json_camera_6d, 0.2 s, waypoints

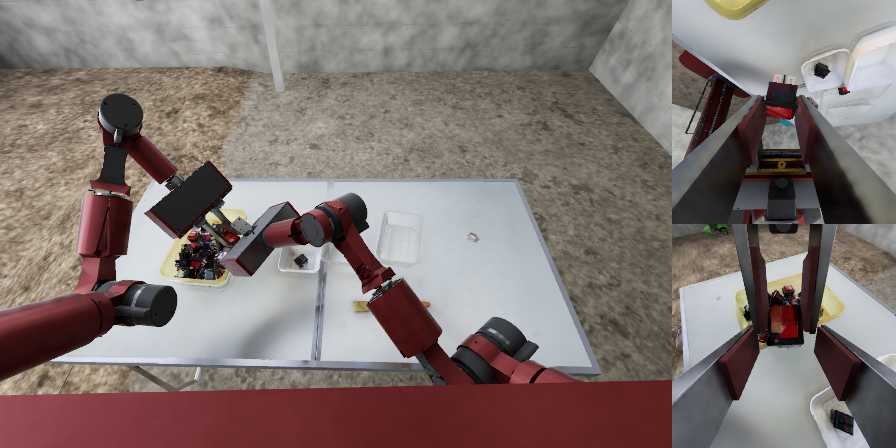R -217 41 710, -65 12 75, 49 -68 54, 46. L -237 26 706, 57 71 40, 48 -69 54, 24. Base. Head 0 50. Camera 748, -2 -62 -78
{"right": {"position": [-0.217, 0.041, 0.710], "rotation": [-0.579, -0.719, -0.384, 0.495, -0.684, 0.536], "gripper": 0.046}, "left": {"position": [-0.237, 0.026, 0.706], "rotation": [-0.662, 0.120, 0.740, 0.481, -0.689, 0.542], "gripper": 0.024}, "base": [0.000, 0.000, 0.000], "head": [0.000, 0.870]}

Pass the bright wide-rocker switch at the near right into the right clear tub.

{"right": {"position": [-0.220, 0.041, 0.714], "rotation": [-0.578, -0.719, -0.385, 0.495, -0.684, 0.536], "gripper": 0.040}, "left": {"position": [-0.237, 0.026, 0.706], "rotation": [-0.662, 0.119, 0.740, 0.481, -0.690, 0.541], "gripper": 0.013}, "base": [0.000, 0.000, 0.000], "head": [0.000, 0.870]}
